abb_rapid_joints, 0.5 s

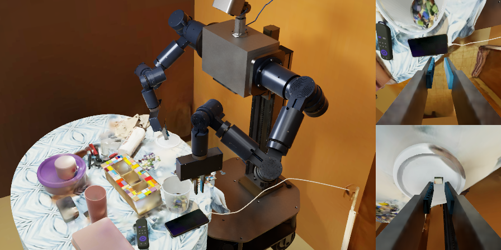R joints 135 -75 24 104 65 -100 -64, 240 -203 22, -24 19 -95, -62 -78 0, 19. L joints -139 -73 144 -106 -53 116 34, 419 318 163, 0 0 -100, -98 18 0, 17. Camera 1127 1303 1279, -46 -69 -56, -83 56 0
T_ROB_R: MoveAbsJ [134.9,-75.2,24.3,104.1,65.3,-99.6,-64.2], vmax, fine, tool0;
T_ROB_R: g_MoveTo 19.1;
T_ROB_L: MoveAbsJ [-138.6,-72.5,143.6,-105.5,-53.4,116.2,34.0], vmax, fine, tool0;
T_ROB_L: g_MoveTo 16.7;

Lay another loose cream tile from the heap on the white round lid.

T_ROB_R: MoveAbsJ [137.8,-79.8,24.9,105.2,66.6,-103.1,-55.1], vmax, fine, tool0;
T_ROB_R: g_MoveTo 18.3;
T_ROB_L: g_MoveTo 16.3;
